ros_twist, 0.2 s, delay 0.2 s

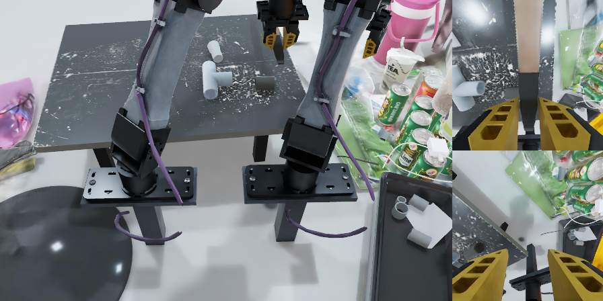R 267 -292 114, -4 1 -100, -53 -85 1, 46. L 314 -138 96, 3 -3 -100, 0 -100 3, 20. Camera -406 7 586, 64 -3 -77, -3 -100 1

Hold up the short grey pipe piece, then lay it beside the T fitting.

right_twist: {linear: {x: -0.022, y: -0.060, z: 0.010}, angular: {x: -0.01, y: -0.01, z: -0.16}}
right_gripper: {position: 0.046}
left_twist: {linear: {x: -0.004, y: -0.009, z: -0.093}, angular: {x: -0.01, y: 0.00, z: 0.01}}
left_gripper: {position: 0.000}
